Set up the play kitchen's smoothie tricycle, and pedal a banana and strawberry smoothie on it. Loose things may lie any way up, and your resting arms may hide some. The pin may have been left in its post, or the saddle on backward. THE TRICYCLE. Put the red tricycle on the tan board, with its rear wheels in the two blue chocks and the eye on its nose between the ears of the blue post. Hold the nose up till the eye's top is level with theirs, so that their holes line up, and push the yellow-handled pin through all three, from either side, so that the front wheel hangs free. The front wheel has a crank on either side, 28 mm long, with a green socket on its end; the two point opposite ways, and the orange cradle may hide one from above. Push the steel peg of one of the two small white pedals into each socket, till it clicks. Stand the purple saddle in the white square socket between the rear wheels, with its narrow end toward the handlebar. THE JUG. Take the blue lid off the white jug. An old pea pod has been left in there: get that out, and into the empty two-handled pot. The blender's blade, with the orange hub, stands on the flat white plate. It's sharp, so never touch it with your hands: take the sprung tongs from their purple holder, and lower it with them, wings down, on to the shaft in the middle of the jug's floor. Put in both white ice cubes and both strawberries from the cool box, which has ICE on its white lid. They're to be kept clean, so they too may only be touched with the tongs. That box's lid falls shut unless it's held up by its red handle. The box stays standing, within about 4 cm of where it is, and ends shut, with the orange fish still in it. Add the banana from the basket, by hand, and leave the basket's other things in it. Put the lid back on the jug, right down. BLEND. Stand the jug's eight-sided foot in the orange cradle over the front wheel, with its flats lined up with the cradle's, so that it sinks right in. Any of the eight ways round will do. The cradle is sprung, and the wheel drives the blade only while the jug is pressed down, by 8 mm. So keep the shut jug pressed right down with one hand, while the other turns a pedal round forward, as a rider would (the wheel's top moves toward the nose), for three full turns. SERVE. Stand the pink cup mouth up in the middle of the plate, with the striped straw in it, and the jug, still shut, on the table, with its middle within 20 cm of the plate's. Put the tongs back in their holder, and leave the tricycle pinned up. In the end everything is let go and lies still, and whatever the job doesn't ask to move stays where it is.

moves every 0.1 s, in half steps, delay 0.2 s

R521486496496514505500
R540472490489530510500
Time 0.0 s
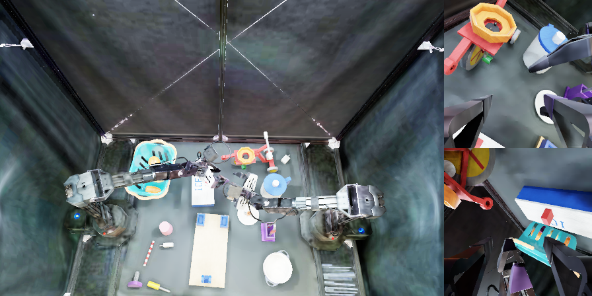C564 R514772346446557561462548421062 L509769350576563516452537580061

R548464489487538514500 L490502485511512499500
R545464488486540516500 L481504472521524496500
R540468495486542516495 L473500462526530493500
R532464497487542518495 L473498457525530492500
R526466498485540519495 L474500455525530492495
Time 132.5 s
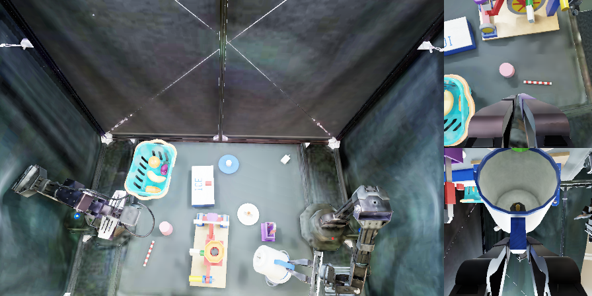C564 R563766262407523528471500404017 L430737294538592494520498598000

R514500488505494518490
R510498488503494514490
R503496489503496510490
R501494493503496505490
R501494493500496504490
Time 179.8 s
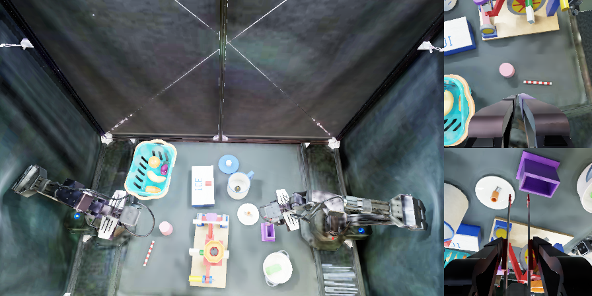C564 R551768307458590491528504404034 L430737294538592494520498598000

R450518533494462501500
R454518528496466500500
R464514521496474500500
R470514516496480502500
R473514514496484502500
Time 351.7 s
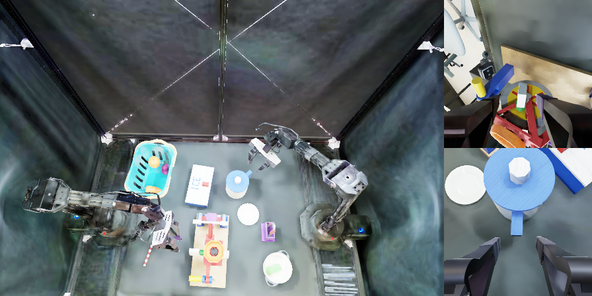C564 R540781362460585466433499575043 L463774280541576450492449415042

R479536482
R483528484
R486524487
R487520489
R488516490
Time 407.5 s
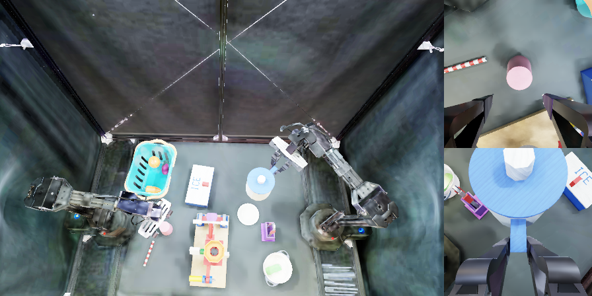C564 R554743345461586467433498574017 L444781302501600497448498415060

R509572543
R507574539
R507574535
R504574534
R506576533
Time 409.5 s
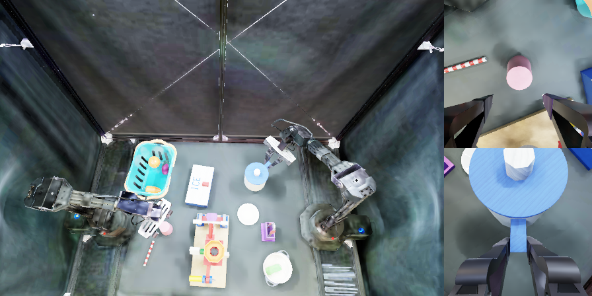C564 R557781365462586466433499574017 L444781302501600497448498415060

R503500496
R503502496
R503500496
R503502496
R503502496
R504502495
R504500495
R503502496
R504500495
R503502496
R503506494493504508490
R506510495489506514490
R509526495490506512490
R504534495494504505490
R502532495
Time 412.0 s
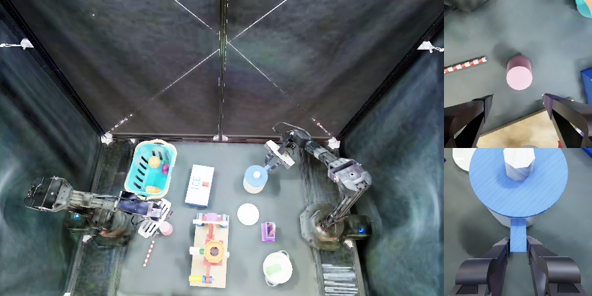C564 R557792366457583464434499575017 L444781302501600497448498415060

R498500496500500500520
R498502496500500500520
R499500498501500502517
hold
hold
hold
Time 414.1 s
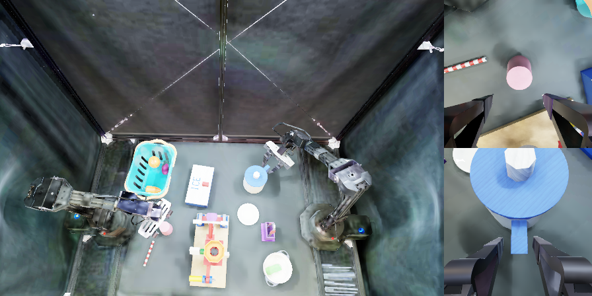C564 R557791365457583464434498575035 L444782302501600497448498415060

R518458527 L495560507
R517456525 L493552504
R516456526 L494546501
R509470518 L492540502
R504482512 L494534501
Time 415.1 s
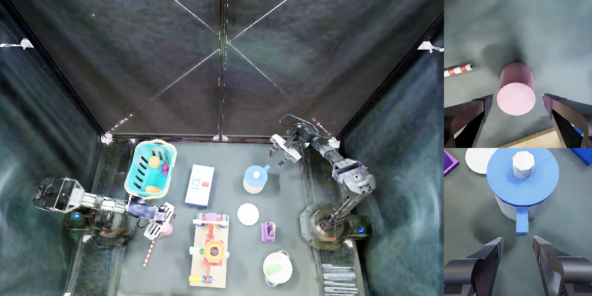C564 R563782368457582463434499575035 L445799303502600497449498414060

R498494510 L493510499
R498494510 L491506500
R497494508 L493502499501502502500
R497494508 L495498498
R497494508 L492498497501502502460
R498494510 L494498497500502500460
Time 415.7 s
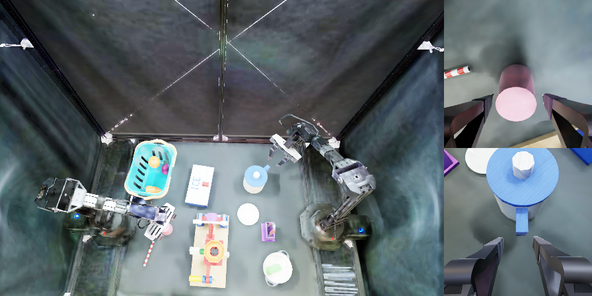C564 R563782368457582463434499575035 L445801303501600497449498414060

R497494511 L496500497500502500460
R497494508 L496500497500502500460
R497494508 L496500497500502500460
R497494508 L496500497500502500460
R497494508 L496500497
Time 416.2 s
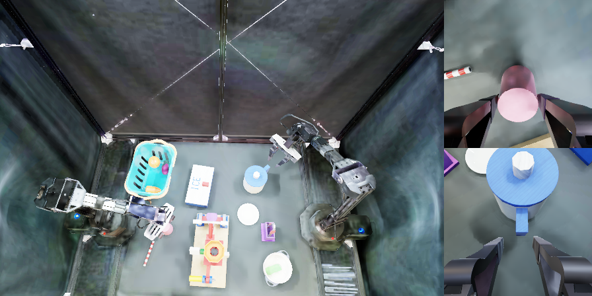C564 R563782368457582463434499575035 L445800303501600497449498414046

R497494508 L496500497
R498494510 L496500497
R497494508 L495502498
R497494508 L496502497
R497494508 L495502498
R497494508 L495502498
R497494508 L495502498
R497494508 L495502498
R497494508 L496500497
R498494510 L496500497
R497494508 L495502498
R497494508 L495502498
R477476487512490505500 L495468498
R457460464520478512500 L495434496
R447456451523474515500 L504414495498502488490
R446462449521476514500 L513412495496502479490
R457468457519480510500 L516416496496502475490
R453464452523476513500 L521412496495500469490
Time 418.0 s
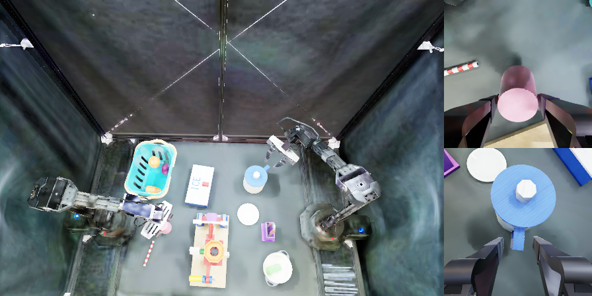C564 R557776363455583468427487567035 L444790302504600497448499414046

R444458444524472517500 L524408494496500462490
R438454437527468517500 L529410494495498455490
R438452437527468517500 L531416495495498455490
R438452437527470517500 L531422495493500456490
R437454436527470517500 L530428493493500456490
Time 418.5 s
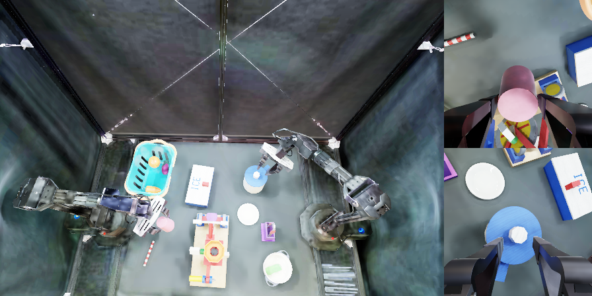C564 R546767352452584474418467547035 L449771302530595494450510414046

R437454436527468517500 L531432495494500454490
R436454438529468517500 L530438498494498454490
R439452444526470516496 L528450497494498458490
R439450448527472517500 L525458496494498463490
R453460466521480514500 L519472497495498473490
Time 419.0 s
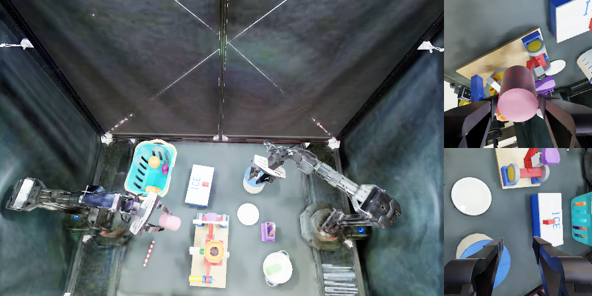C564 R534757338447582478415450519035 L455756301561579490456523413046

R452460464521478514500 L519474497494498471490
R448456460523476515500 L520470494494500467490
R452460464521480514500 L518474495495500473490
R450458461521480514500 L517476493495500473490
R448456460523478515500 L519472493495502469490
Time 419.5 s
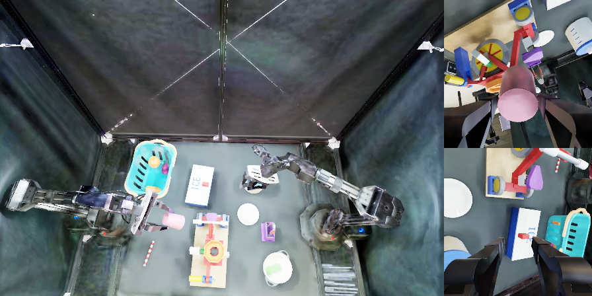C564 R525749328442580481419441496033 L459748300578561488463529412046

R452460464521480514500 L516478492495502473490
R449460459521478514500 L518474491494502471490
R445456459522476516500 L520472492495502469490
R451464462518480513500 L518474491497502472490
R449462459521478514500 L517476489496502471490
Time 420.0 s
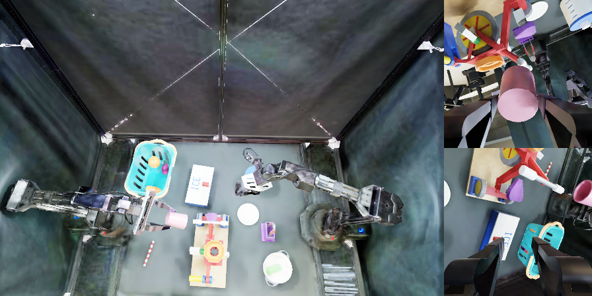C564 R516742319438577484427436475033 L463741299589543486470533411046

R446458456523476515500 L517472489494502467490
R453462461518480513500 L516478492495500473490
R450460456519480515500 L516478492494502471490
R446458456522478516500 L520476492494502467490
R450462461521480514500 L519480493497502472490
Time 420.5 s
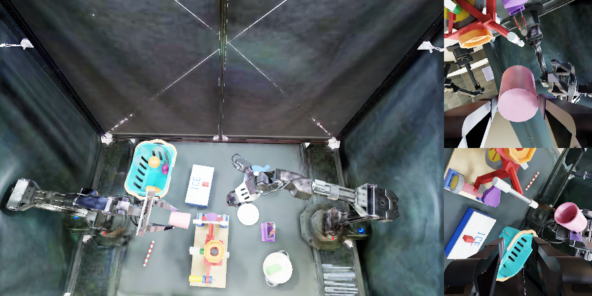C564 R508735310434573484439435455033 L466735298597521485478536409046

R450462456521478514500 L517486493497502472490
R447456453522478516500 L519488493495500469490
R451460458518480513500 L517492493496500475490
R453462457518480513500 L515494494496500475490
R456464462518482513500 L514498497497500477490
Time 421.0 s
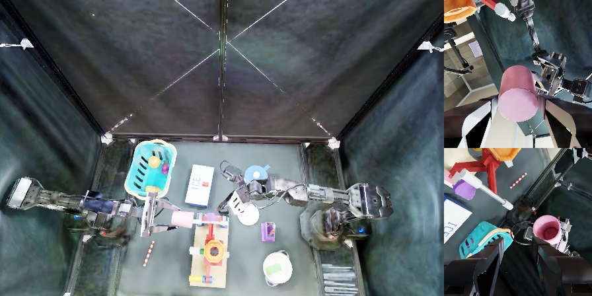C564 R499727301430569484453438437033 L470729297599498485487536408046

R458464463515482512500 L512496498497500477490
R466470468513486511500 L511498499497500481490
R476478481508492507500 L513504500496498475490
R484486490505496504500 L518508504495496464490
R488490495 L514512502497496468490
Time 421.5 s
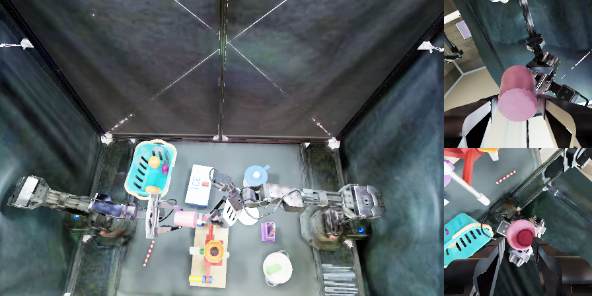C564 R492722295428567482465442426033 L473728297597481486493535407046

R491492496 L509514500499498476490
R491494496 L505514497500498482490
R491492496 L504516498501498484490
R491494496 L502516499501498484490
R491492496 L502516499501498484490
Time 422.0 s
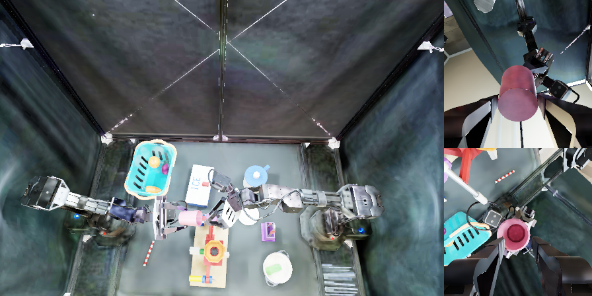C564 R492721294427566482466443426033 L476730298592462489502534406046

R491492496 L498508501499498489490
R491492496 L495502498
R492492497 L496502497
R493494495 L496502497
R494494497 L495500498
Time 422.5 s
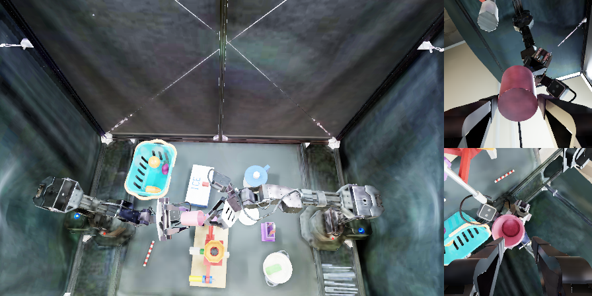C564 R491721294427566482466443425033 L477732298589456490506533406046

R494496497 L495498498
R494496497 L495500498
R494496497 L494498497
R494496497 L494498497
R494496497 L495498498
R494496497 L495498498
R495496496 L495498498
R497498499 L495498498
R497498499 L495500498
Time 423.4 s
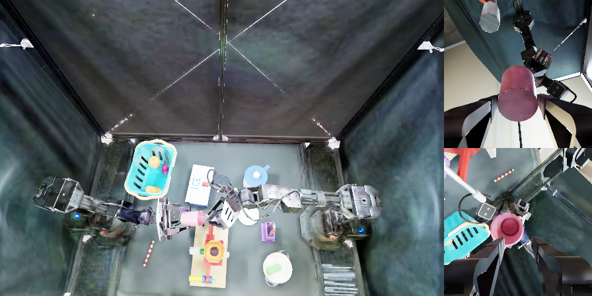C564 R491721294427566482466443425033 L477733298589456490506533406046

R497498499 L495498498
L495498498
L495498498
R497496499 L495498498
L495498498
R499496498 L495498498
L495500498
L495498498
R485508492500502496500 L495498498
R469514484501506493500 L495498498
R465522484501504493500 L495498498
R469522489 L495498498
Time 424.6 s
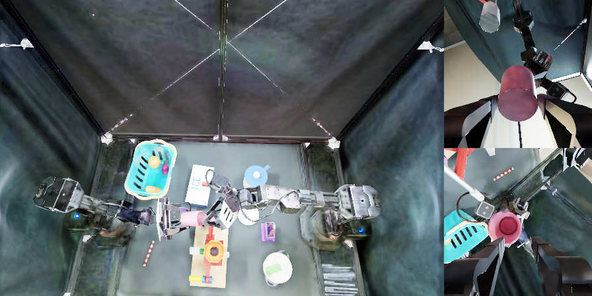C564 R489721294427566483466443425033 L477733298589456490506533406046

R476518497 L495500498
R479514499 L495498498
R485510497 L495498498
R487510498 L495498498
R487508498 L495498498
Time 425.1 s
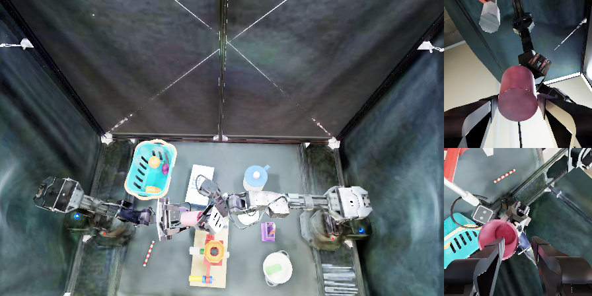C564 R483726291429569484464445425033 L477733298589456490506533406046

R487506498 L495498498
R492504497 L495498498
R496500500 L495498498
L495498498
R501496502 L495498498
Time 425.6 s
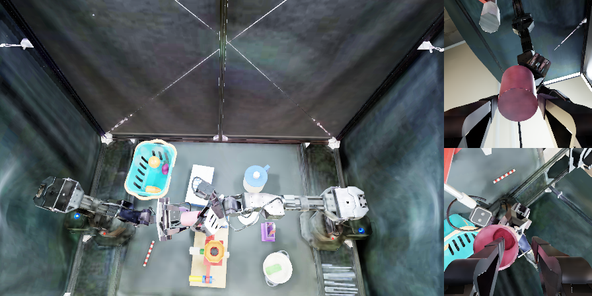C564 R480728291429569484464445425033 L477733298589456490506533406046

R502500504 L495498498
R502500504498502501468 L495498498
R504500503500502500468 L495498498
R504500503499502498482 L495496498
R505500502500500500494 L496502502
R505500502500500500495 L496504500
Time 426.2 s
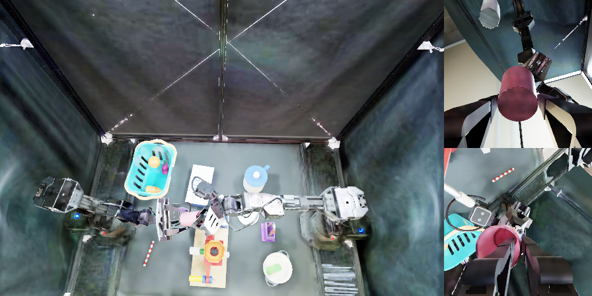C564 R480728291428568484464444425007 L477732298589455490506534406046

R505502502502500499495 L496502500
R505500502 L496502500
R505502502 L496502500
R506504503 L497504499
R507502501 L496504500
R506500503 L496502500
R506502503 L496502500
R506502503 L496502500
R506504503
R506502503 L496502500
R505502504 L496502500
R506502503 L497502499
R505502502 L496502500
R504502503 L496502500
R506502503 L496502500
R505500502 L496502500
R505500502 L496502502500500500516
R505500502 L497500499500502500516
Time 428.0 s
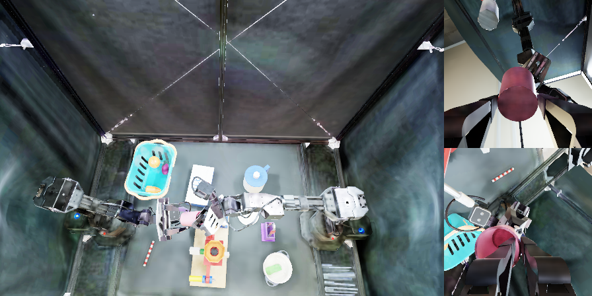C564 R480728291428568484464444425005 L477732298589456490507534406046

R505502502 L496502500500500500513
R504498503 L496500500
R504498500 L496500500
L496500502
R503496501 L496500502
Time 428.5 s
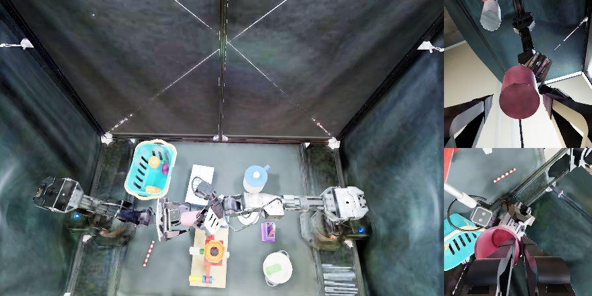C564 R480729291429569485463445425005 L477732298589456490506534406059

R502494499 L496498502
R501496502 L496500500
R501494502 L496498500
R502494499 L495500503
L496500502
L496500502
R501494502 L496498500
R500494500 L496500500
R502496499 L496498502
R500494500 L496500500
R500494500 L496500502
R500494500 L496500502
R500494500 L496500500
R500494500 L496498502
R501494502 L496500500
R501496502 L496498500
L496502502
L496500502
L496500500
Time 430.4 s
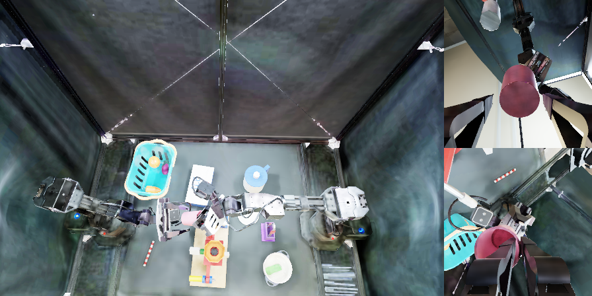C564 R481728291429569485463445425004 L477732298589456490506534406059

L496500500
L496500502
L496500502
L496500502
R522488500 L496500500
R546474497 L496500500
R561462509496502488497 L496500502
R564460519494504476497 L496500502
R541470519494504480497 L496500502
R539494532493508474497 L505502488503506514500
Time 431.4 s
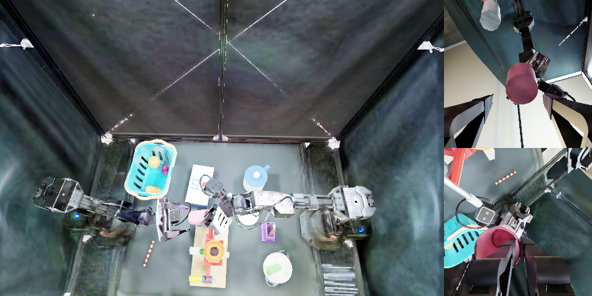C564 R488723291431571484462446425004 L477732298589456490506534406059

R546516537491510466497 L512502476505510527500
R550540539490512460497 L513504468506512533500
R546558541492512459497 L509502466508512532500
R534554530493508470497 L506502468506510524500
R533562525493508470497 L500502470507510521500
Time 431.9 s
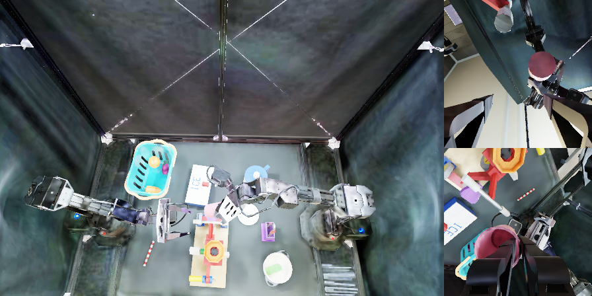C564 R500724298447583484446452431004 L479735295595472485496537407059

R538574525492508468497 L498506470508510523500
R538574525492508468497 L496506471509510522500
R541574526492508468497 L493508470509510522500
R544578524491508466497 L492512471510510524500
R543578523493510465497 L490512472510510524500
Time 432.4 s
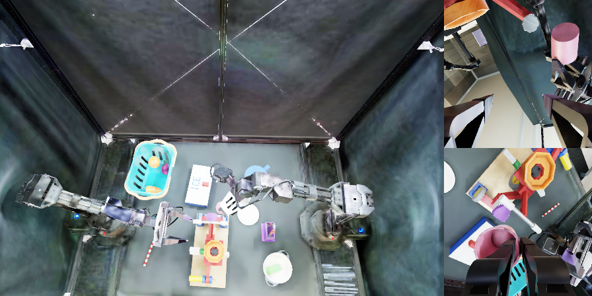C564 R508735304464592482433462436004 L478738289597492477482540410059

R542580524492510468497 L488514472509510522500
R542586521494508467497 L486514473509510522500
R542588521491508466497 L486514473511510521500
R530568514493506474497 L490508480507506514500
R527568513494506476497 L488508481509506513500
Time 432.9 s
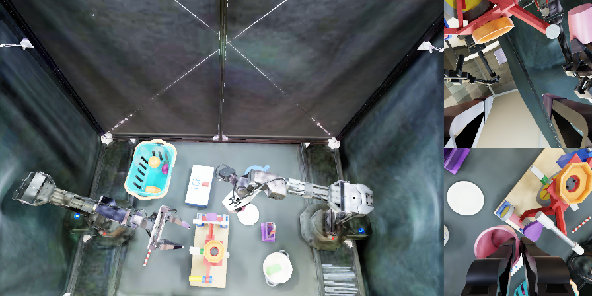C564 R517749308483596479423474442004 L475743284595513471468542415059

R532576513494506476497 L486512478508508516500
R535590516494506471497 L484514477510510520500
R527572513495506478497 L488510481507508514500
R527572513496504479497 L486508482507508514494
R528580510495504478497 L482512482510508515494
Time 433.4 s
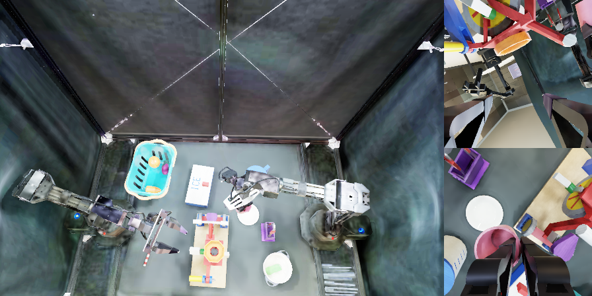C564 R523763311497597476417485446004 L472747280591528468458543420059

R531592511494506476497 L477516478512510519500
R524572512495504482497 L484510481509508513500
R522574509495504482497 L485510483509508513500
R523582506495504482497 L482514482510510515500
R526592507495504482497 L476518481512510519500
